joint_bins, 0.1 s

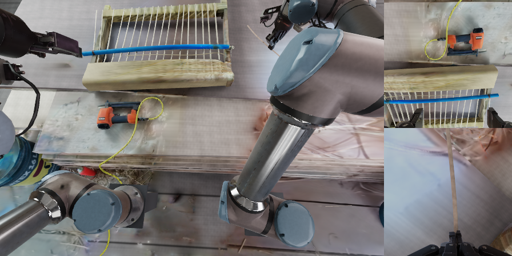R joints 75 -54 72 -108 -90 -52, 732 -334 233, 0 0 -100, -61 79 0, 3. L joints 71 -127 112 -103 -81 -16, 376 341 540, 50 0 -87, -1 100 0, 88. Camera 75 -2 866, 34 4 -94, 5 -100 -2

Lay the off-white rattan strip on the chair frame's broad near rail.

135 132 123 130 128 127 0 128 128 128 128 128 128 255
